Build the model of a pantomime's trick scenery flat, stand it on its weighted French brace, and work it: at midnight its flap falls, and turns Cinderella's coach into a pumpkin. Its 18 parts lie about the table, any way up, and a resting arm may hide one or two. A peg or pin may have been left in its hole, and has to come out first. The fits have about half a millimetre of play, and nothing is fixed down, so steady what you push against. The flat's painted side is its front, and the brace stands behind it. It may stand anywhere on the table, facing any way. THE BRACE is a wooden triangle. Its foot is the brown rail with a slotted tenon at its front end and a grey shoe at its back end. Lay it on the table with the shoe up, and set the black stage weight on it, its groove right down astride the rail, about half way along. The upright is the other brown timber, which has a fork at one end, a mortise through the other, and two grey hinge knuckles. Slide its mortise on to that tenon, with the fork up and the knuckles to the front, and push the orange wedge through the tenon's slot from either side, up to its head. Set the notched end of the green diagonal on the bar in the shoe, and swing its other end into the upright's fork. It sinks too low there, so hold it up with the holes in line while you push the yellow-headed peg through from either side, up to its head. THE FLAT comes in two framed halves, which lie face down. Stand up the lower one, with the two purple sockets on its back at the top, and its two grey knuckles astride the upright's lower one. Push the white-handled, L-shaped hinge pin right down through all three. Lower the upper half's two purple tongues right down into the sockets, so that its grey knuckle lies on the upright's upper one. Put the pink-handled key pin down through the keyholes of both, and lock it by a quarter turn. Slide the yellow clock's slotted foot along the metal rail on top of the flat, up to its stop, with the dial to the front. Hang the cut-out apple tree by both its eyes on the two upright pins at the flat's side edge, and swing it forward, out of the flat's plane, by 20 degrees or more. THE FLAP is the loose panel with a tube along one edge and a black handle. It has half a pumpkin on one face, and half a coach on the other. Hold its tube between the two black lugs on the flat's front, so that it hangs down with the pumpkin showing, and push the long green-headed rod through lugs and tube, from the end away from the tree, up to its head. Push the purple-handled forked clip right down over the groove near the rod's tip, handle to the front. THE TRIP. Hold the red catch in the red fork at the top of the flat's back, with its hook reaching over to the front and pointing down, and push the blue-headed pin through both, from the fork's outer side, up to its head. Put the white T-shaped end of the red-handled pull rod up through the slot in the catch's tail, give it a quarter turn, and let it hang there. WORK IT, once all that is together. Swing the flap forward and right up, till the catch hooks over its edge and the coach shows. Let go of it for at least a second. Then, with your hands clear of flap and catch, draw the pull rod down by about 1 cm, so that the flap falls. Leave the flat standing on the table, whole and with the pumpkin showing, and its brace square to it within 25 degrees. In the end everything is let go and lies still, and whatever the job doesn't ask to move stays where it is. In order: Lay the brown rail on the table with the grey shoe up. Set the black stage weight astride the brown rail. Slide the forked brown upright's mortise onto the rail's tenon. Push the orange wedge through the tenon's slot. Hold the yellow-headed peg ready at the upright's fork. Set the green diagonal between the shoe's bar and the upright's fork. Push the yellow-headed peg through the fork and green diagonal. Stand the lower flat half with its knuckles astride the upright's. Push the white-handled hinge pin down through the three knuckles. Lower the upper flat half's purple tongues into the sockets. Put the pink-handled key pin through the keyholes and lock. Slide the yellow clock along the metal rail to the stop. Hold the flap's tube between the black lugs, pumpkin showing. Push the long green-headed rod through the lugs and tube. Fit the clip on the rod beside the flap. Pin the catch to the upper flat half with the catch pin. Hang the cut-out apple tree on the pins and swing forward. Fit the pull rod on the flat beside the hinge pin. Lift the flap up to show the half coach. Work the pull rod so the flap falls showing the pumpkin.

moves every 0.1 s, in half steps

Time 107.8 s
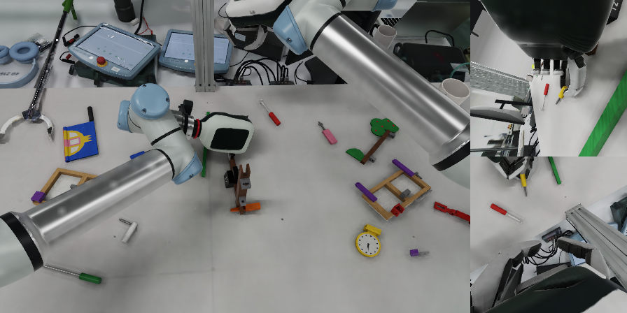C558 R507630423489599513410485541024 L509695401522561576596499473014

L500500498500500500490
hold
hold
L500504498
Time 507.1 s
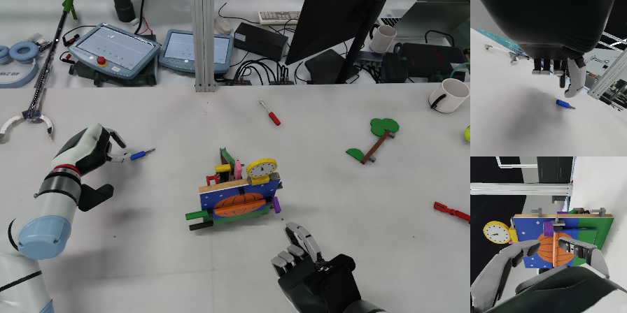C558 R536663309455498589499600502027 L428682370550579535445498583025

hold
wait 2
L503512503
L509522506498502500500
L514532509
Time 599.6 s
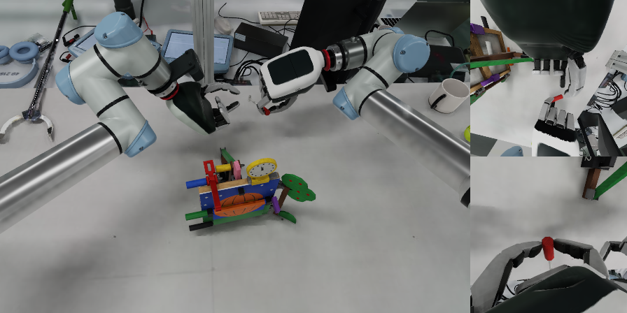C558 R526663393467595498409468473016 L506654397590509543506594467025

R464424441459498511490 L507494424453488479500
R477438448465496508490 L505496431460490485500
R483458465476496505490 L501500451473494492500
R487470475483498502490 L498500465481496494500
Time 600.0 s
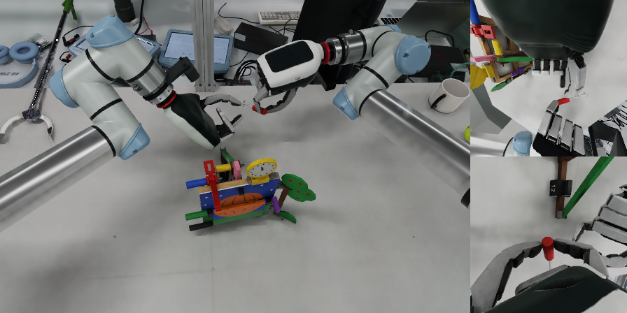C558 R523653385463590478411459480016 L508653386588511546517583447025

R492486490494498501490 L498502481493498496500
R493490494 L498504491
L498504498
R494498499 L500506498
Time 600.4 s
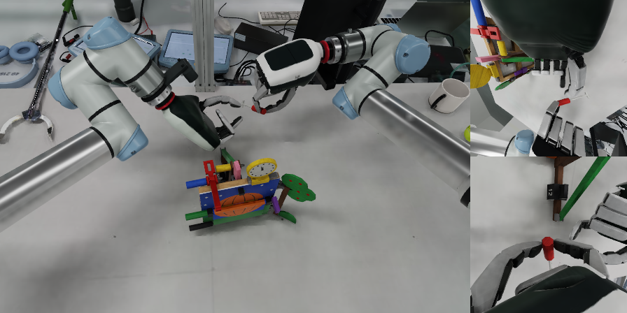C558 R522651384463590476411459480016 L508652385588511547519582446025

R496498499 L499506496
R496498499 L499506496
L501502496
hold
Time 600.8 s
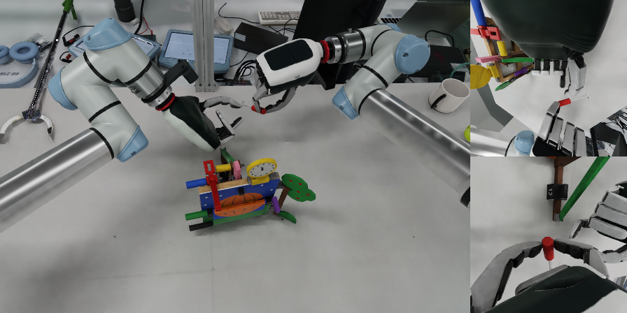C558 R522651384463590476411459480016 L508653384588511547519582446025

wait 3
L503500503498502502500
L507500506497502503500
L513496507497504505500
L514488511499506506500
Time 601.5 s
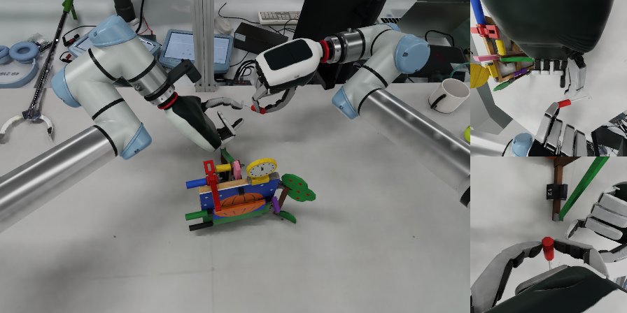C558 R522651384463590476411459480016 L509654385588514545516581444025

L514486511497506505500
L514488511497506505500
L514488511497504505500
L516488512497506505500
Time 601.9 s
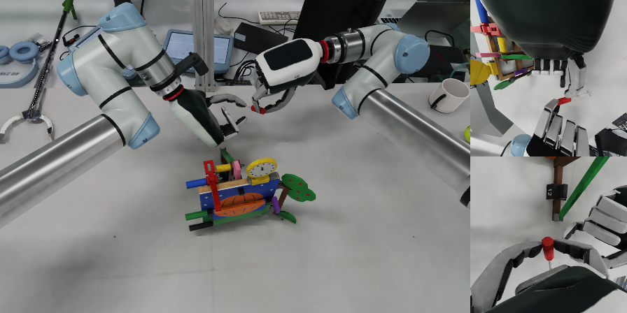C558 R522651384463590476411459480016 L511653386589519542510580441025

L521492515
L529496517
L527498514
L526498510
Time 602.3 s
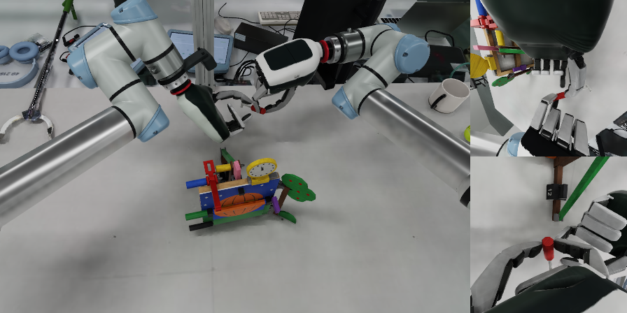C558 R522651384463590476411459480016 L515654389589520540509580440025

L519498506
L517496506
L512494501
L508494500
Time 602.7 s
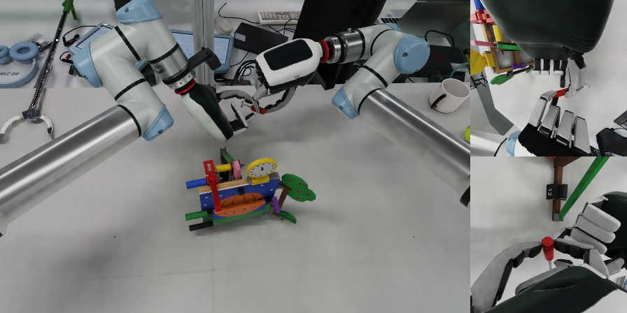C558 R522651384463590476411459480016 L517654389589520540509580440025

L504494499
L504496501
L504496501
L506498501502500500495
L506498499502500500495
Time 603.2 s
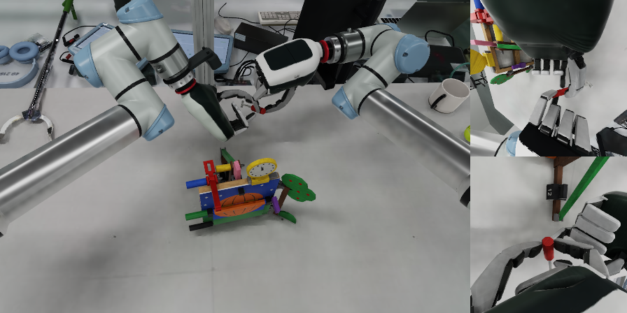C558 R522651384463590476411459480016 L517654390589520540509580441025

L506500499500500500487
L506502501500500500488
L504500501500500500484
L504498501500500500489
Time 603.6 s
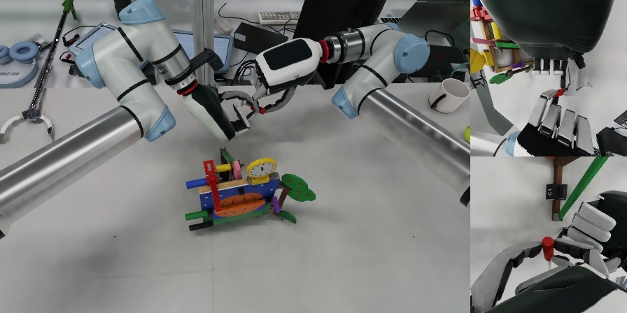C558 R521651384463590476411459479016 L518654390589520541509580441013

L502496500500500500491
L502496500500500500491
L502496500500500500491
L502496500
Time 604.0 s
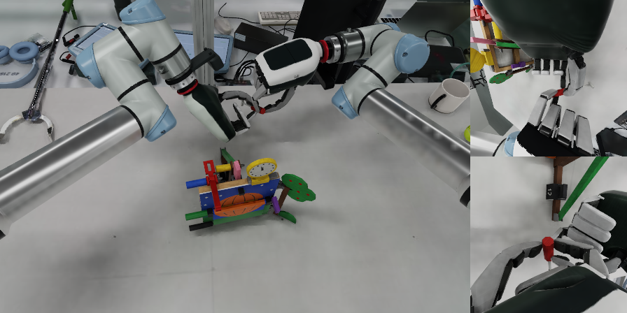C558 R521651384463590476411459479015 L518654390589521541509580440013

L502496500
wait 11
R502502500500500500514
R502502500500500500506
hold
hold
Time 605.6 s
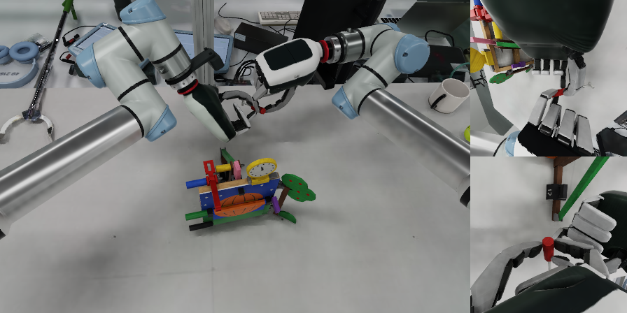C558 R522651384463590476411458479016 L518654390589521541509580440013

hold
hold
R503498503500502500515
R505496503500502500515
R505496503500500500508
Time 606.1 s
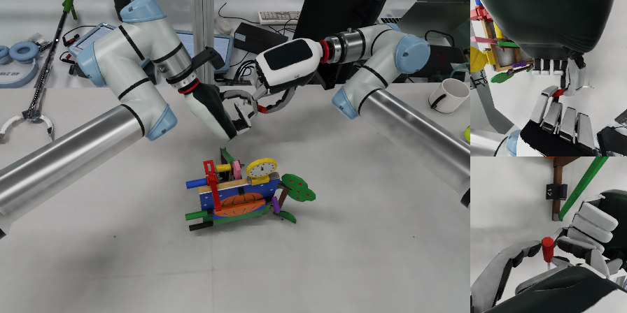C558 R522651384463590476411458480024 L519653389589520540509580441013

R505496503 L496506501
R505496503 L496506501
R502496502 L496506501
R503496505 L496504501
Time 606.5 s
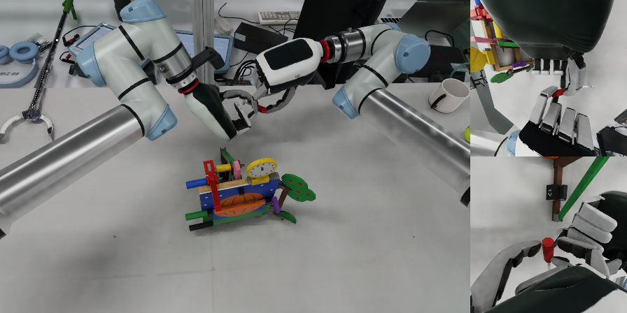C558 R522651384463590476411458479024 L519653390589520541509580441013

R503498505 L496504499
R503498503 L498504500
hold
hold
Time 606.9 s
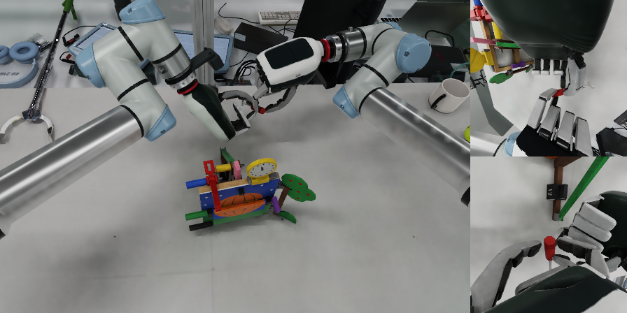C558 R522650384463590476411458479024 L518654390589521541509580440013

hold
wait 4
R505488503
R511476507
R516460510
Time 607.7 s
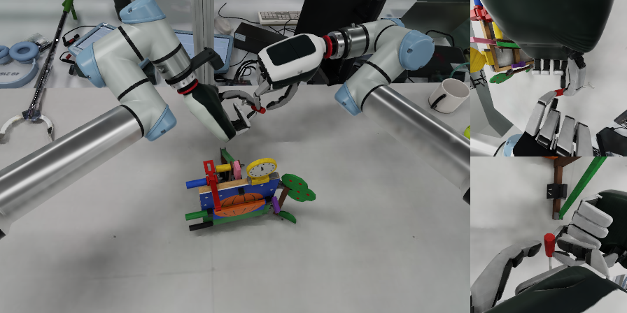C558 R523647385463590476411459480024 L518654390589521541509580441013

R520454511
R518460510
R515468507
R507486504
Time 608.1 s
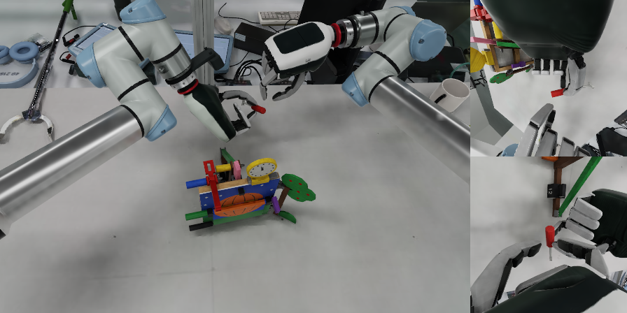C558 R526641387463590476411459480024 L518654390589521541509580441013

R502492500
hold
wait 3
L484510496498502500491
L468520495496504501491
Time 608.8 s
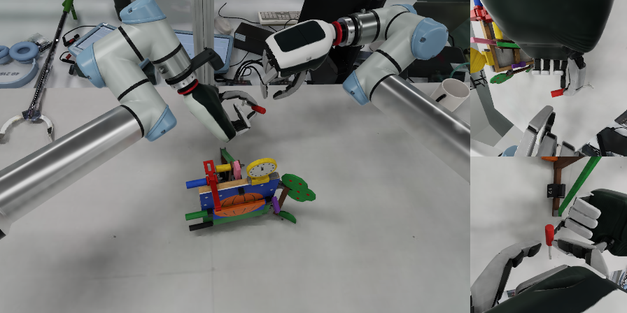C558 R526640387463590476411458480025 L518654389589521540508580440013

L430540482488506499491
L400552479482508500491
L385546447476516488491
L388532423473524475491
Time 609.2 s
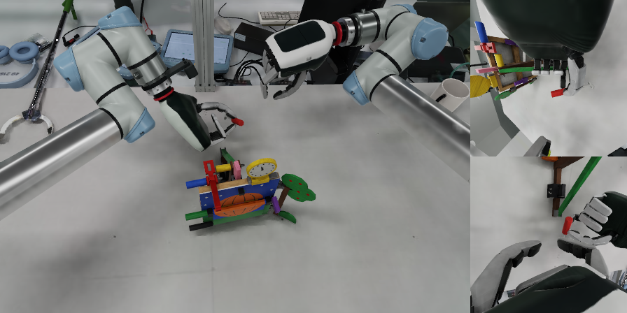C558 R527640387463590476411458480025 L502662382593521530506572430013

L419488404476528453491
L452450403481528438491
L479428430493518439491
L480438463501508451491
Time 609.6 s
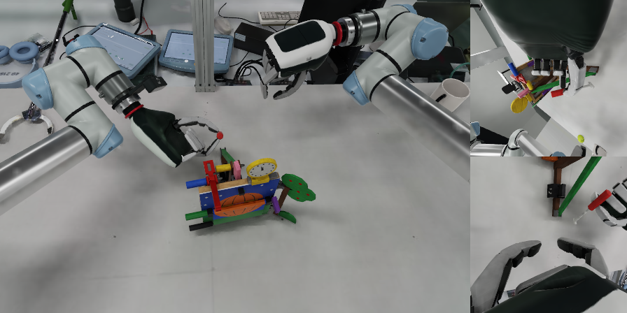C558 R527640387463590476411458480025 L494654366598489514517561422013

L485424474507502444491
L470404487520494431491
L456394502530486421491
L440410527542474432491
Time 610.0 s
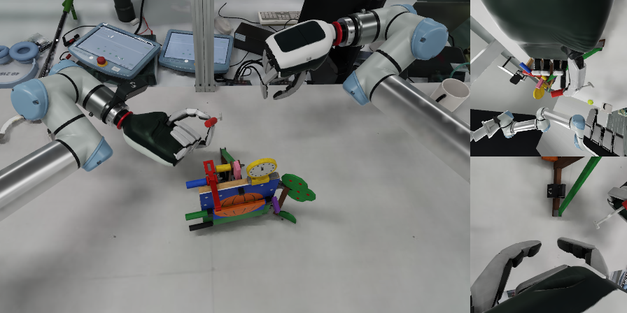C558 R527640387463590476411458480025 L489636365584448513546557432013

L433426534549466437491
L426450535558460452491
L427466531562456461491
L438488521567456474491
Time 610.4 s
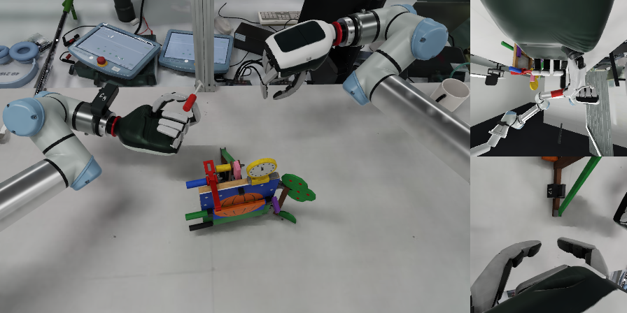C558 R526640387463590476411458480025 L478627370563423508574557464013

L446500512570454481491
L464520496574456492491
L474530488574456498491
L492548480576460509491
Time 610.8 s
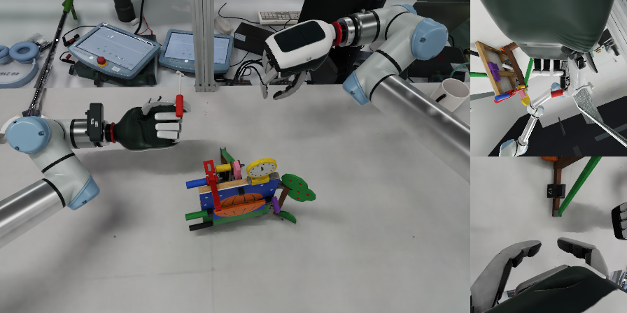C558 R526640387463590476411458480025 L471629370558420484581555519013

L501556476575460515491
L515570471575462521491
L520578468574464525491
L529586463575466529491
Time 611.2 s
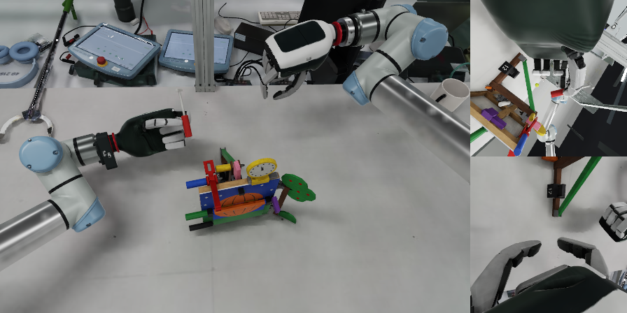C558 R526640387463590476411458480025 L475641365573442465565545561013

L532588458574466533491
L540590452574468533491
L543588446572468535491
L542578440567470532491
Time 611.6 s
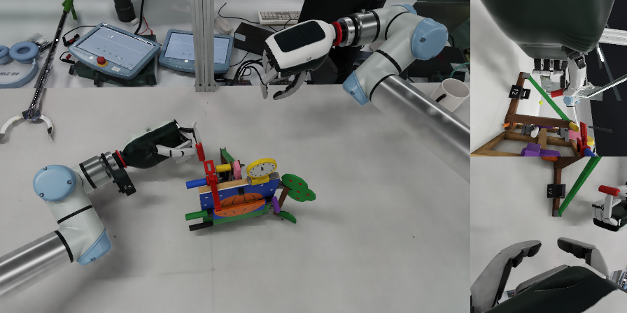C558 R526640387463590476411458480025 L482655357588472461546524586013

L540564439563470529491
L529546443552474522491
L524530448544474516491
L514516456532476511491
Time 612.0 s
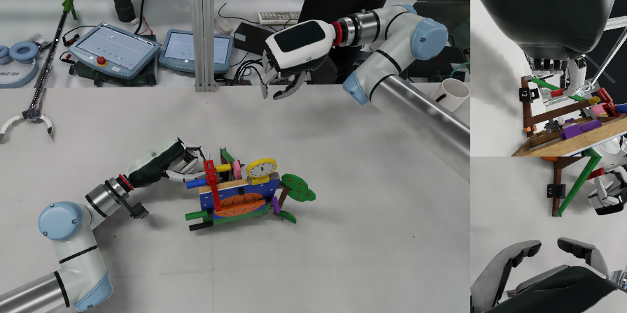C558 R526640387463590476411458480025 L489664345597500474526494596013

L511512459528478511491
L502508472521482509491
L499506477515486506491
L496504491507492504491
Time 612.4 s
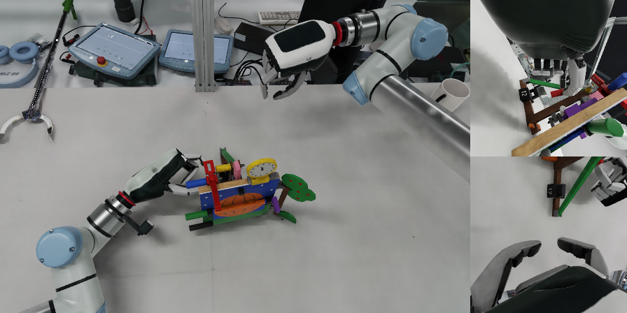C558 R526640387463590476411458480025 L491665340599507484517483597013

L497504497
L495504503
L495504503
L495504503
L495504503
L495502503
L496502501
hold
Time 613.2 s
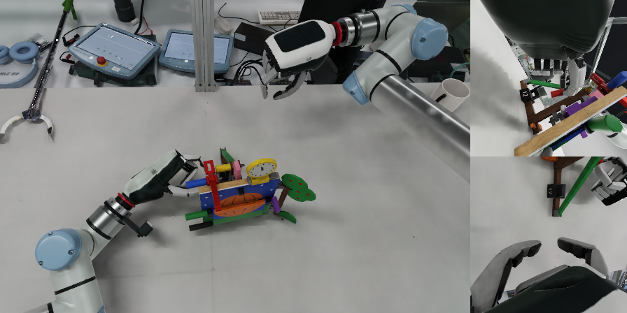C558 R526640387463590476411458480025 L490665339599508486516482597013

hold
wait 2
L498498500500504498492
L498498500500508498492
L496496501500512498492
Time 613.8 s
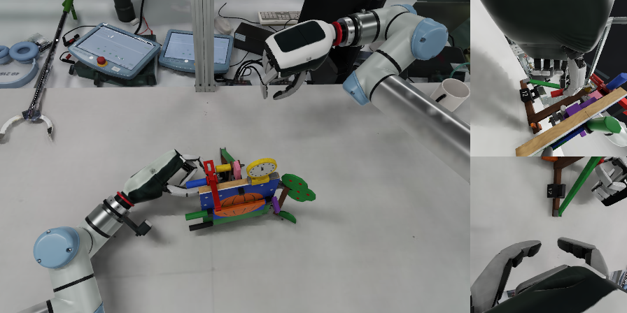C558 R526640387463590476411458480025 L490665339598507484518482597013

L496494501500512498492
L494494501498512498492
L496496499498512498492
L498492500500508498492
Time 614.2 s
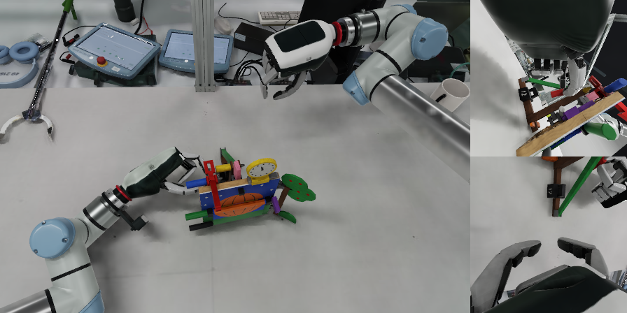C558 R526640387463590476411458480025 L489665339597506475525482595013

L500488500
L502490500
L500496500
hold
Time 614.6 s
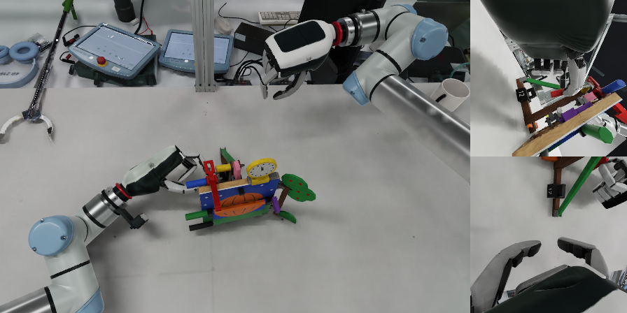C558 R526640387463590476411458480025 L489663339597506475526482595013

hold
L500500502498498500492
L500502502498494500492
L498502500498492500492
L501502496498492500492
L500500498498492500492
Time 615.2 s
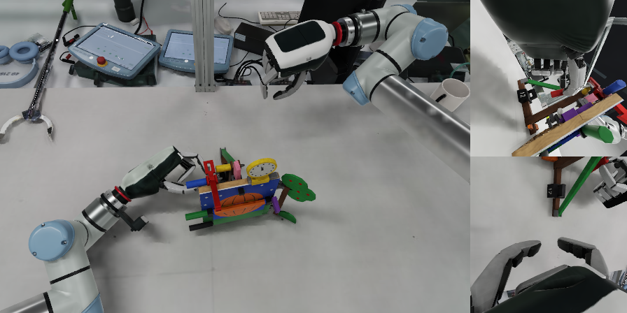C558 R526640387463590476411458480025 L488663340598505478522482596013

L500502500498492500492
L498502498498492502492
L500502498498494502492
hold
